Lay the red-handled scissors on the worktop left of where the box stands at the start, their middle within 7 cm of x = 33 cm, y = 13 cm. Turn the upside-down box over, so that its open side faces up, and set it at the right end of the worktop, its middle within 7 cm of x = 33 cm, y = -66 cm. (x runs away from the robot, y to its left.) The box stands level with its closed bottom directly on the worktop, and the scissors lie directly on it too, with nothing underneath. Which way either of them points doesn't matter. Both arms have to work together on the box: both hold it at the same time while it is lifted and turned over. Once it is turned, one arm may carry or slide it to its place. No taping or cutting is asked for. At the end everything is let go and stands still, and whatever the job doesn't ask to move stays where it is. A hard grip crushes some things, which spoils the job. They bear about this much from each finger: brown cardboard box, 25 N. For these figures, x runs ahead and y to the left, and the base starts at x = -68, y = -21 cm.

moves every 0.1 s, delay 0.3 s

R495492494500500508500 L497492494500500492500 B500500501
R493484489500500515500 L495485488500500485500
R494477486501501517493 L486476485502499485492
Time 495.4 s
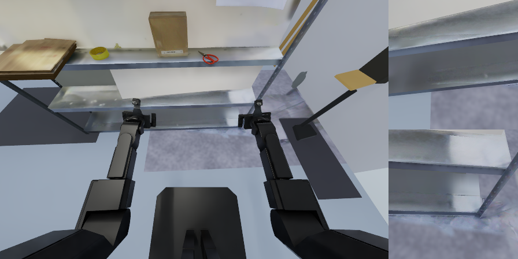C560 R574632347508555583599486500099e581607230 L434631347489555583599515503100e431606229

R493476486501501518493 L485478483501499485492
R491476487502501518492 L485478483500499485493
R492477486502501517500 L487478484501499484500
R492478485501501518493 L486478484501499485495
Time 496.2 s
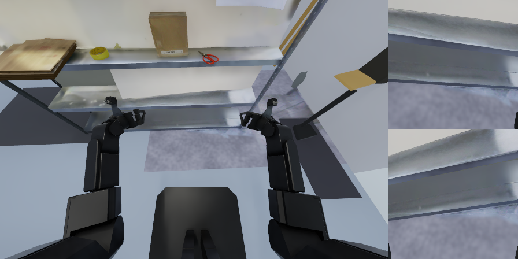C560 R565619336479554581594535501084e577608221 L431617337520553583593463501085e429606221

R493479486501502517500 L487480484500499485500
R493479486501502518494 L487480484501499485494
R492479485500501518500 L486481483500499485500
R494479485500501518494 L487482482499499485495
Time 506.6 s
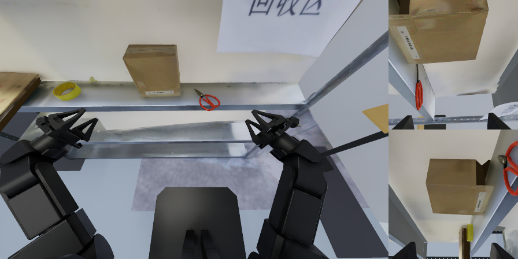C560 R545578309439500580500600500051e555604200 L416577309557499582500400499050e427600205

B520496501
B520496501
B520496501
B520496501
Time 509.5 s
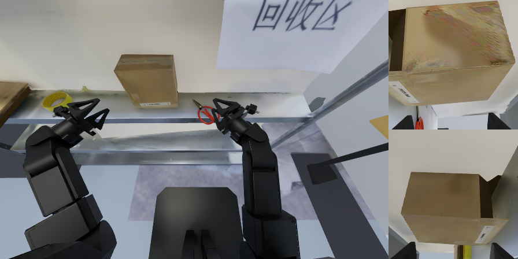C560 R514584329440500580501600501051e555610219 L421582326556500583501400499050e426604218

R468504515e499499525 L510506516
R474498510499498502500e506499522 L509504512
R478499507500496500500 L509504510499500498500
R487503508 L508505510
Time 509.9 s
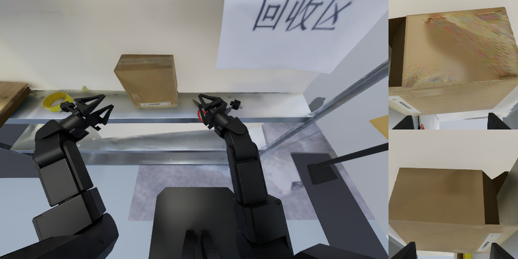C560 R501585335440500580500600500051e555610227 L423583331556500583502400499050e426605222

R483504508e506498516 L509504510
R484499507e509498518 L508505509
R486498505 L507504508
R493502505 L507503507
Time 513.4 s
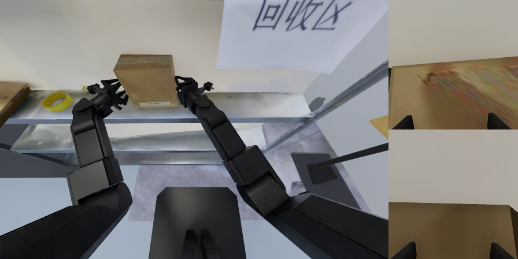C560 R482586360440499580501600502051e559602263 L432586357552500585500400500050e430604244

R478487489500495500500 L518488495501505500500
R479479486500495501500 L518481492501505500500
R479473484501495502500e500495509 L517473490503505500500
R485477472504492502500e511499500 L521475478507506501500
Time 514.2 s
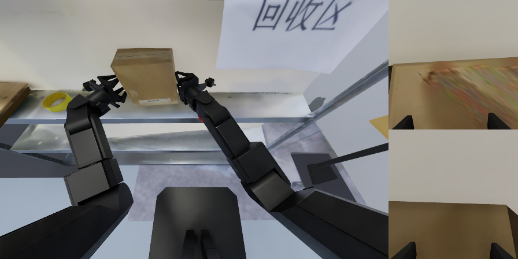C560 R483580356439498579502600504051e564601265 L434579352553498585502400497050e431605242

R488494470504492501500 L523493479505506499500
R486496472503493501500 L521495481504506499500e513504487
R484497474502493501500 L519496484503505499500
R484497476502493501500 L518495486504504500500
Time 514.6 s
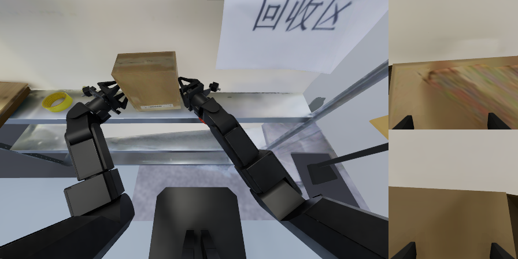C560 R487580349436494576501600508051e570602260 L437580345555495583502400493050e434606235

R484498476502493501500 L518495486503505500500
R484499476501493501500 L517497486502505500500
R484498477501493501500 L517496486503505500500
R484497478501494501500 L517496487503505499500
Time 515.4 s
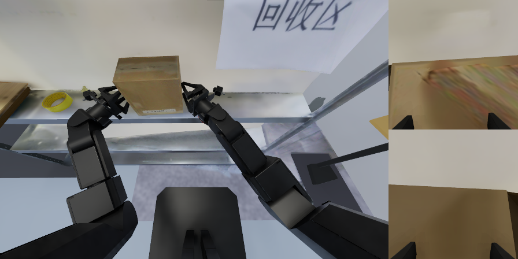C560 R489580343433492574501599512051e575603256 L440580340558492581503401489050e436607231

R482496485500495501500 L513496492502504499500
R482497485500495501500 L513497492501504499500
R482496485500495501500 L514497493501504499500
R482497485500495501500 L514497493501504499500
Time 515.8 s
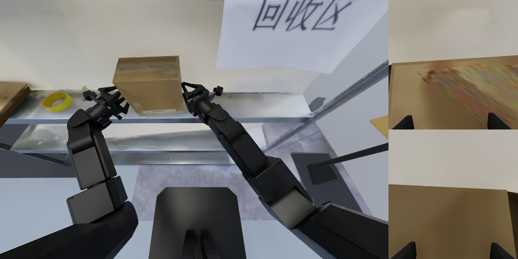C560 R489580343433491573501599513051e575603255 L440579340558492581503401488050e437608231

R482497485501495501500 L514497493501504499500
R482497485501495502500 L514497493501504499500
R482498486500495501500 L514497493501504499500
R482499486499495501500 L514497493501504499500
R482498486500495501500 L514497493501504499500
R491497473504492501500 L522497480505506500500
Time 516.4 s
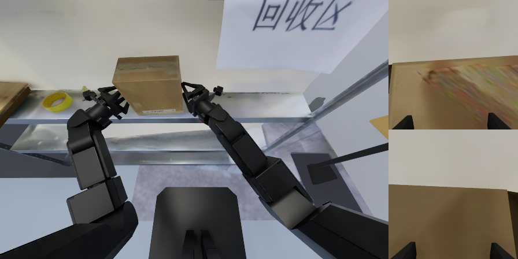C560 R489580343433491573501599513051e576603255 L440579340558492581503401488050e437608230

R499497461508489500500 L530496468509509500500
R504500453509489499500 L536500461509510500500
R496501466505492500500 L526499474505507500500
R497497468507492500500 L528494476507509501500
R503494463511490500500 L534491472513511502500
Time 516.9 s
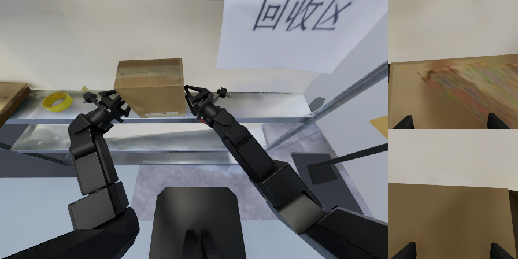C560 R494580335428485567501597522051e582602251 L445580332562485577503402479050e439608225

R506499462509490499500 L536497471510511502500
R508502464510491498500 L539501471509512501500
R510497464513491498500 L540496470513514503500
R506500474508493498500 L534500479508512502500e492497488
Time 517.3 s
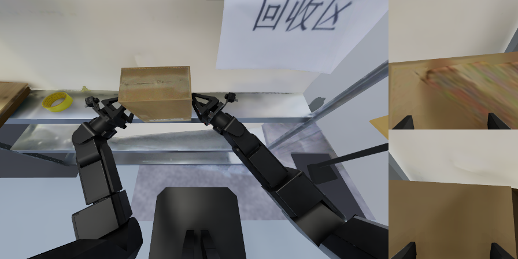C560 R501579326423478560500594534051e592600245 L451579325568478570505406466050e442609220

R509501476508494497500e511496484 L535503479507512502500e487496489
R513498472513493498500e513495483 L538502473512515506500
R519502471514494497500 L541502473514516508500
R519503474514493495500 L539504476513515507500e484496500
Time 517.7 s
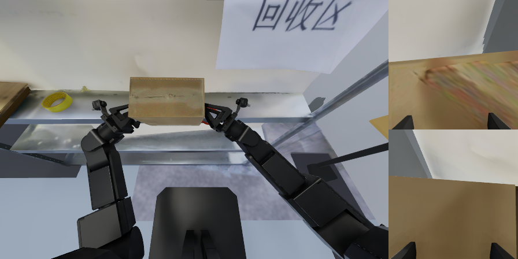C560 R508578318418471549500587550051e603596240 L459576317575470558504413450050e443608216

R518502478514493495500 L537503479513514506500e478495503
R517502480514494494500 L534505479512514509500
R516503484515494494500 L531504483513512509500
R517502488516493493500 L531503488514511509500e483496516
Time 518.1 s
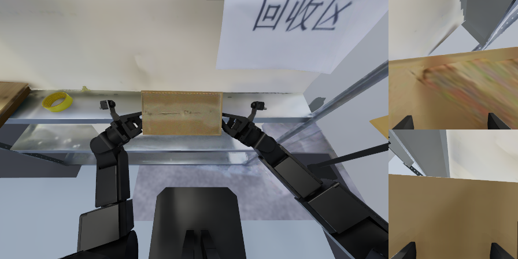C560 R520577310413466535499573568051e611591236 L471575310586468539504428431050e439608217

R516502492516494492500 L529501493515509509500e479495521
R514499494517494491500 L526504490515510511500
R513498494516494492500 L524503490515508509500
R514498496517495491500 L524503493515506509500
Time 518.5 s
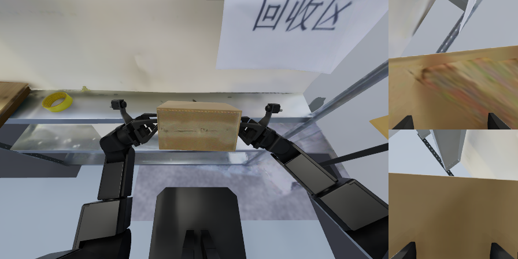C560 R529579305407469521499556583051e617586237 L480576305594473522504445416050e434607221

R513497496517496491500 L523501494515505508500e493497518
R512496497517496491500 L523499495514505508500e493497518
R510497495517496490500 L520502493514506510500
R510495497517497491500 L519501495515504509500
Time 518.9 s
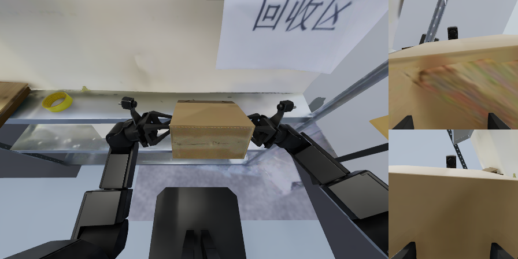C560 R536579303403478508499536593051e621582239 L488577303597480512505467406050e431606229

R511495497517498491500 L521498496515503508500
R511495498517498491500 L522497497516503507500e509500514
R511495498517499491500 L522495497516502507500e509500514
R511495498518499491500 L521494497516502508500
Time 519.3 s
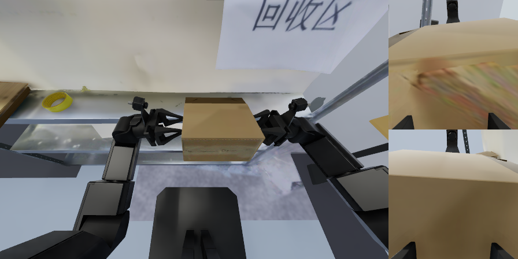C560 R542580302400493500499514599051e622580240 L495579302600495504504488401050e431606235

R508493498518499492500 L521491497518501507500
R505492501518501493500e492509497 L520490499518500506500
R502493501518501493500e491509496 L518490501517499506500
R503491499519501493500 L519490500517498506500e519501508
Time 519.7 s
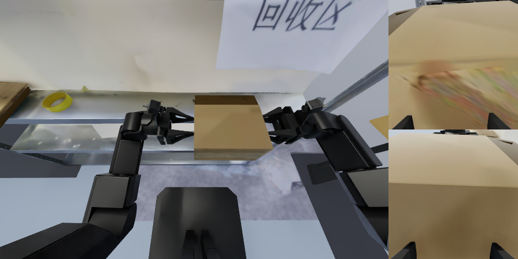C560 R550581302401511499498491600051e623580239 L503581302600509503502510401050e436606240

R502492500519501493500 L519489500518498506500e521501506
R502489496519500494500 L518487498518499505500
R507492498519502492500 L522487500518498504500
R507491497518503492500e505496483 L522487499518498503500
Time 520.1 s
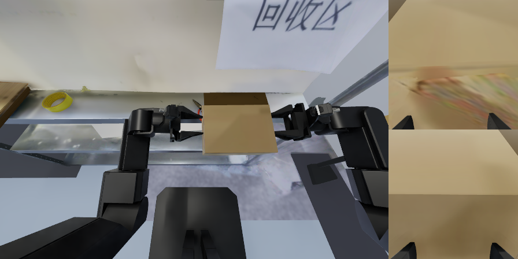C560 R556581305403525507499468595051e623581236 L508582304597522510502532405050e444607243

R503492496518503493500e514486479 L518484496519499503500
R507496494517503491500 L520484495519500504500
R510500495515504490500 L525484494519501502500e497498503
R510498497516505491500e513482474 L528483494519500501500e478495508
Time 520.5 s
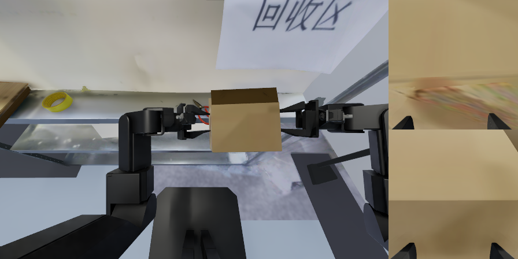C560 R562579308408533522501446584051e625578231 L514584308593530522503553415050e448608244

R508497497516505493500e508487473 L526488491518502504500
R506501493513504493500 L525495492517503505500
R509498499515507495500 L526491499516502502500e485492517
R507498498515508495500 L525493498516503502500e487492519
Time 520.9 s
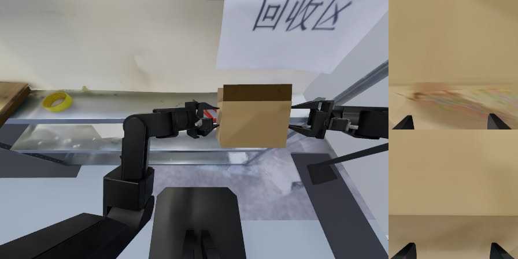C560 R570580310417540540499428570051e630572222 L522582311589530533502571430050e444606247

R506500498514509496500 L525496501516503503500
R505501499513509497500 L526498502513502502500
R506501500513509498500 L527499505513502502500
R505501500513509498500 L528500507513502501500
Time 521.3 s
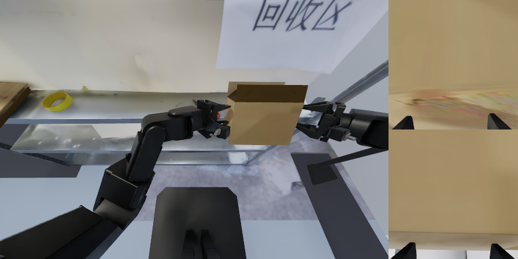C560 R580580314430537561500415552051e629572213 L530580314588525542500586449050e439604254

R506502501513510498500 L528501508512503500500
R506502502512511498500 L530501507511503500500
R508503504511512499500 L531501509511503500500
R511502507512512499500 L535500509511504499500
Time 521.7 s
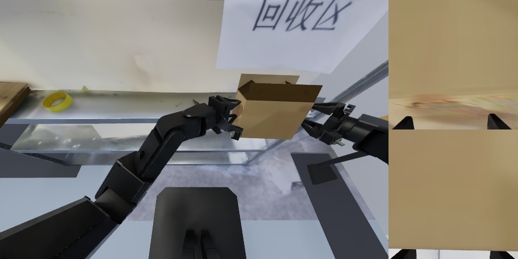C560 R588579318445528579500406534051e623577206 L539580321586518548499594467050e440601260

R511504511511512500500 L537501513510504499500
R511505514510513500500 L537502516508505499500
R501504510506507501500 L527500508505504499500
R497504512505505502500e488512508 L524500510504504499500
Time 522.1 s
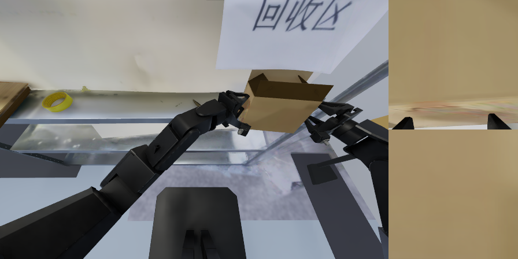C560 R597580322464516592499402517051e616583203 L548580329586510550498599485050e444599267

R501503517507508500500e486514512 L527501514506505498500e514487522
R499506516505507501500 L528501515505505499500e516485525
R496508516505507503500 L526502514504505500500
R497506517505506501500 L526503511504505498500
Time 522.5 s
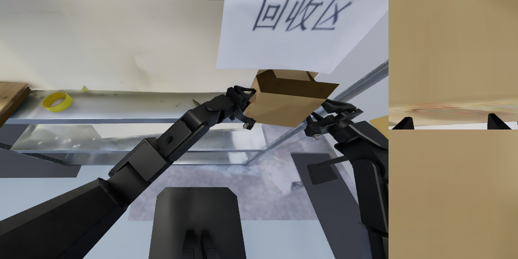C560 R604580328479508598498400507051e611589205 L555581338587503549499600494050e449595274

R496507516504505502500 L527502508503505498500
R493508513503503501500 L524503504502505499500
R490510510503502502500 L522503499502505499500e513489513
R489510510502501502500 L521504497501504499500e511489512
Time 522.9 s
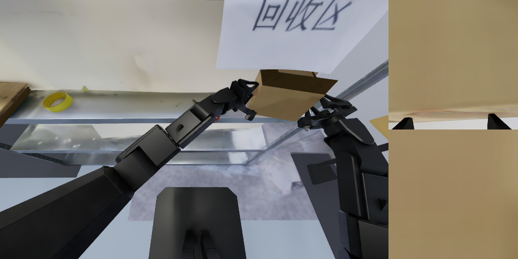C560 R609582335492501600498400501051e606593210 L560583348588500547500600500050e453590282

R487508508502500502500 L520503494501505500500
R485504506 L519500489500505499500
R484505504 L518499486500505498500
R483506503501497502500 L517501484500504498500
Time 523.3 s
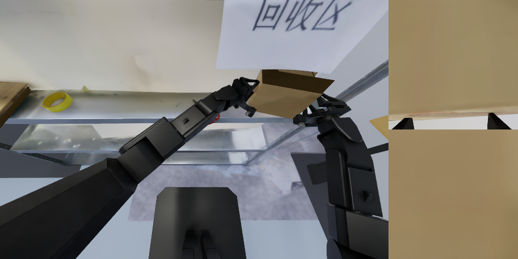C560 R611585338497498600497400498051e604595213 L562586353588500547499600504050e456587286

R482509503500497502500 L517503484499504498500
R481511503500497502500 L518505484499504498500e506496504
R481511503500497502500 L518505483499505499500e505495505
R480510502499497502500 L516505482500506502500
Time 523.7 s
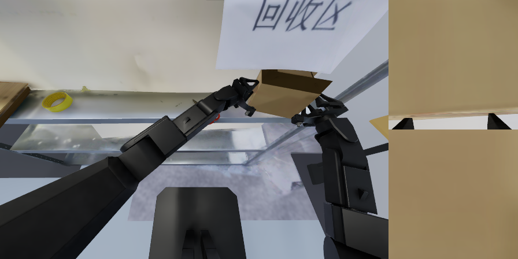C560 R611586339498498600497400498051e603596214 L563586353588498547500600504050e457586287

R478507502500496502500 L513503481499505500500
R478506502500496502500 L513503481499505500500
R478507502499496502500 L512503481499505500500
R478506502499496502500 L512503481499505499500
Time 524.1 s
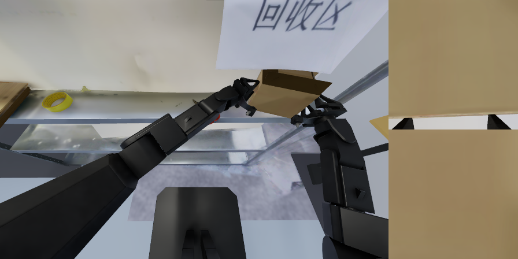C560 R612587339499497600497400497051e603596214 L564587354588498547500600504050e457585289

R478506502499496502500 L512503481499505500500
R478506502500496502500 L512503481499505500500
R478506502500496502500 L513502481499505500500
R479506502499496502500 L513502481499505500500
R478506502499496502500 L513502481500505499500
R478506502499496502500 L513502481500505499500
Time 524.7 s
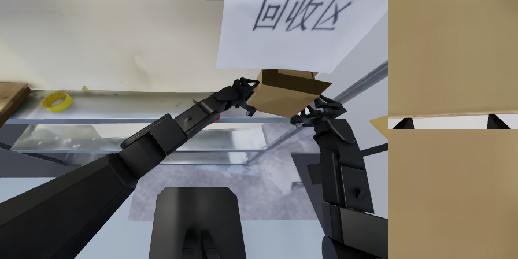C560 R612587339499496600497400496051e603596214 L564587354588498547500600504050e457585289

R478506502499496502500 L513503481499505500500
R478506502500496502500 L513502481499505500500
R478505502500496502500 L513502481499505499500
R478509502499496502500 L513505481499505499500
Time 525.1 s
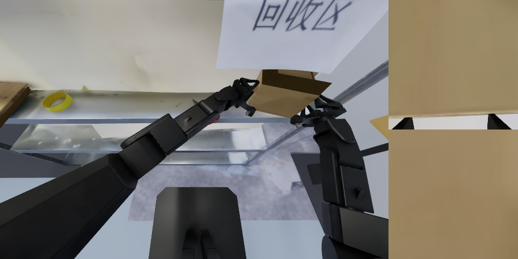C560 R612587339499497600497400497051e603596214 L564587354588497547500600505050e457585289

R478513502499496502500 L513509481499505500500
R486513500499496502500 L505509483498505500500
R493512497499496502500 L497508485498505500500
R499511495498497502500 L490509488498504500500
R507509494498499502500 L485508492
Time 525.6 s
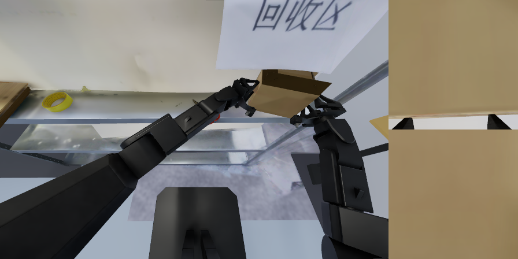C560 R612587339498495600496400495051e602596214 L564587354589497546501600505050e456585289

R508508489 L479506492493501506500e473496502
R508506484 L472505494489500511500e465490506
R506503481 L469492495492501512500
R504499481 L472482499492500511500
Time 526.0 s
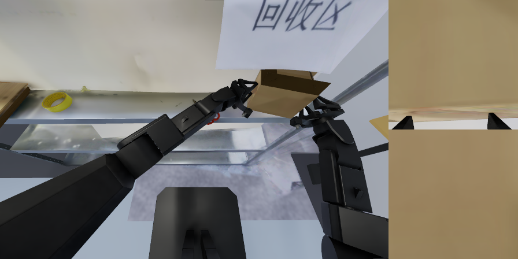C560 R611589338494496600499400496051e602596213 L561591352590504543497600497050e452584289

R503496481 L476480496492501510500
R502496481 L474484497492500510500
R502497482 L471486501492499510500
R501497482 L471487502491499511500
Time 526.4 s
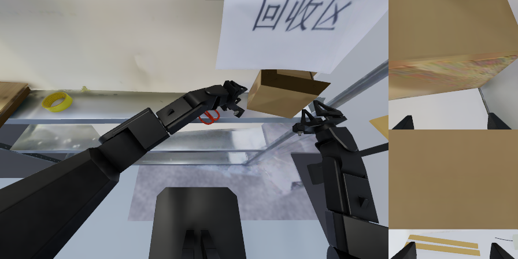C560 R613591332494498600499400498051e602595208 L551593349587531538475595481050e442579293

R501497481 L472487502491499511500
R501498480e499494480 L473487502491499510500
R500499481e498494481 L473489502491499511500
R500500481 L472491502491499512500
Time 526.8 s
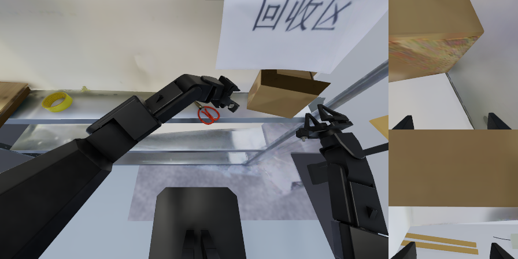C560 R613590327494498600499400498051e602594202 L541593348579553531457584466050e438572297

R500497482 L473491503491498511500
R501496481 L473494504490498511500
R499498481 L473499504489498512500
R499499481 L474501505489497512500
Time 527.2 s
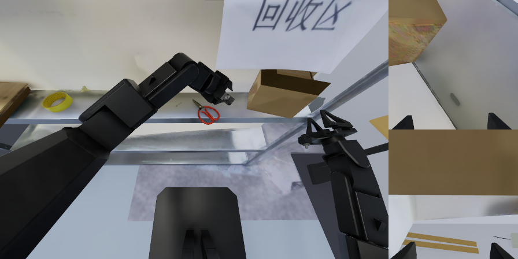C560 R613591321494498600499400498051e602592197 L532591345567571521442568455050e436565302

R498500480 L477502503488497511500
R499499480 L481503501488498511500e501472513
R499499480 L482504501489499511500e501468514
R498499481 L471510507491498516500
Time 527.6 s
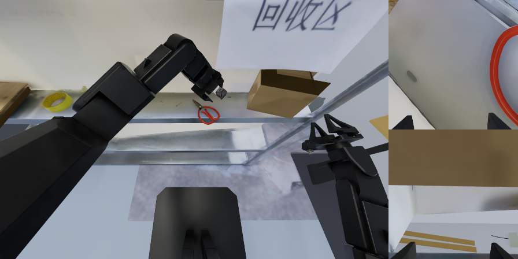C560 R613590315494498600498400498051e601590191 L521594345550586509431546444050e437557306

R498499482 L474514502489497513500
R498500483 L482513498489498510500
R499499485 L483509501493499510500e505469510
R500499489 L489504504497499506500
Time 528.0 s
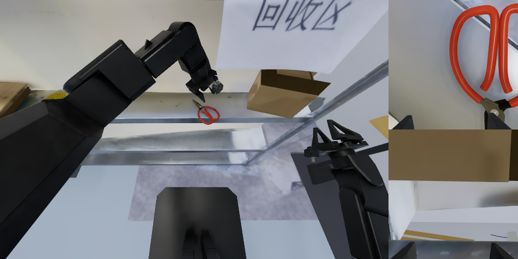C560 R612591310494498600498400498051e599588186 L514596344536593494426524437050e438546311

R500498491 L490505502497499505500
R499498491 L491506499496499504500
R499499489 L492506500496500505500e506480505
R499500489 L493503500497500505500e507475506
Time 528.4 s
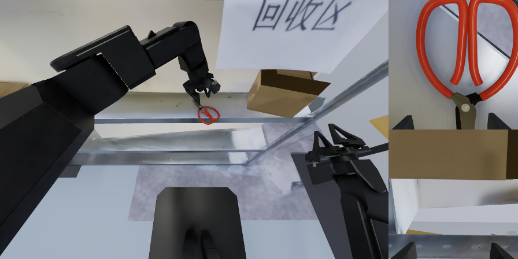C560 R612591307494498600498400498051e598587183 L510598344527595486424512436050e440537314

R500499490 L491501502498500506500
R500499490 L492504500496499504500
R500499491 L495506499497499503500
R500499493 L498502500e504488502
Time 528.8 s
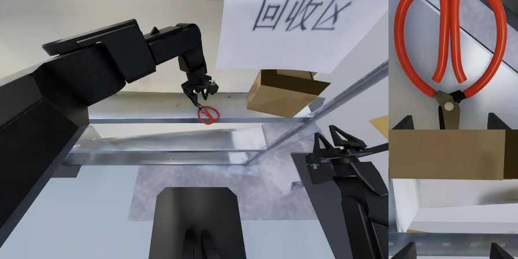C560 R611591305494498600499400498051e598587182 L507599343521596481424504435050e443532315

R500498494 Le502488502
R501498494 L495499503
R501499494
R501499494 L498502500
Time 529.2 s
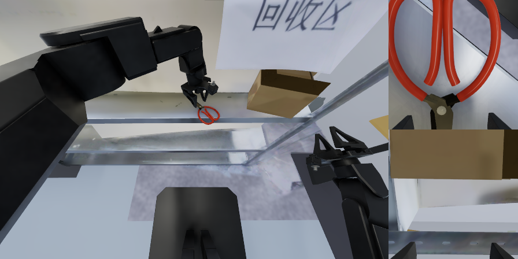C560 R611590305494498600499400498051e597587181 L506601343518596478424500435050e445529316

R500500496 L500501498
R500499498
hold
hold
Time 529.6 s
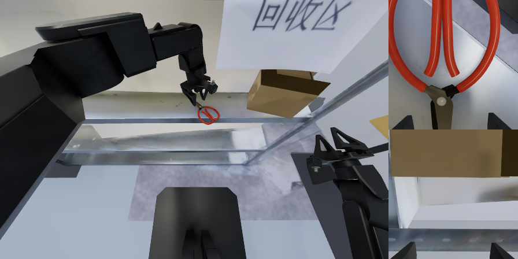C560 R611591303495498600499400498051e596587180 L505601344518596480424500435050e445527316

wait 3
L501505501
L503509503
L501513506500498502500
L505513505e516492502
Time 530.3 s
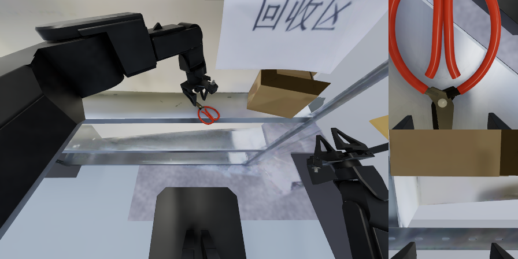C560 R611590303495497600499400497051e596587180 L507601343520596478424501435050e446527316

L506514501e516491502
L498512502501501503500
L499502506
L500502505
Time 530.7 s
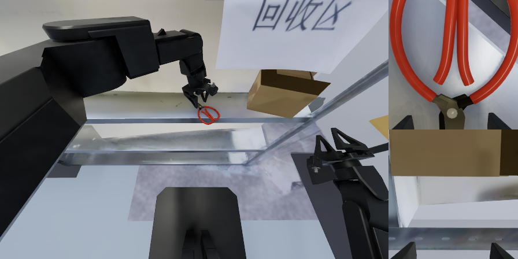C560 R611590303495497600499400497051e596587180 L507608344519595477425499434050e448527316

L500503505e508490501
L500504505e510489501
L498504505503500503500
L498503504502500503500
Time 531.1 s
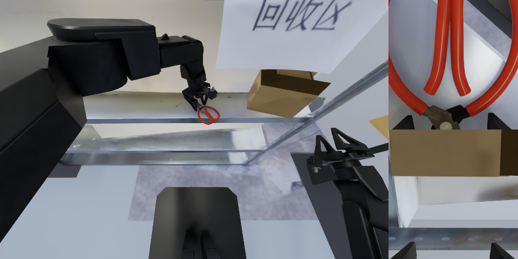C560 R611590303495497600499400497051e596587180 L507609344522595477426500433049e450527316

L497503504502500502460
L498503504501500502460
L498503502501500501466
L498503501501500502477
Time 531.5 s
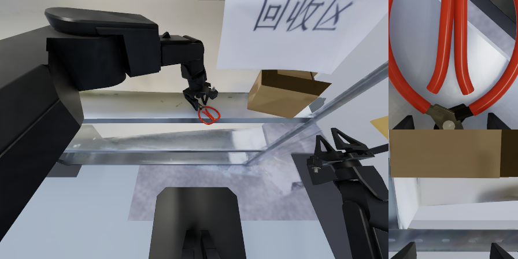C560 R612590303495497600499400497051e596587180 L507609345520595478426500433035e451525317

L498503501501500501478
L498503501501500501478
L498496501
L498489501
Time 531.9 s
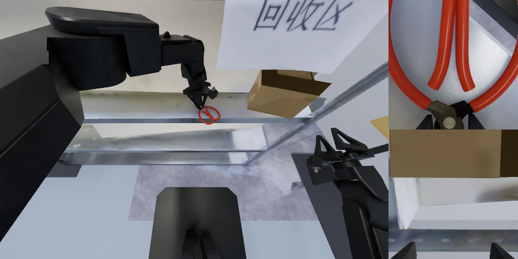C560 R612590303495497600499400497051e596587180 L508609345520596478426500433024e452524317

L500476500
L501464500e497470500
L502470503501501498481e497473500
L494481508504502502481
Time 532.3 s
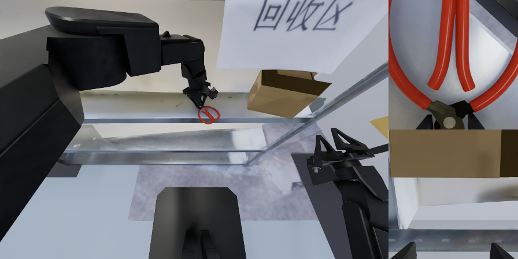C560 R612590303495497600499400497051e596587180 L507608344517596479426498432021e451524317

L500476513505501500481
L502475512504501499490
L502475512504501499490
L502475513505501499490
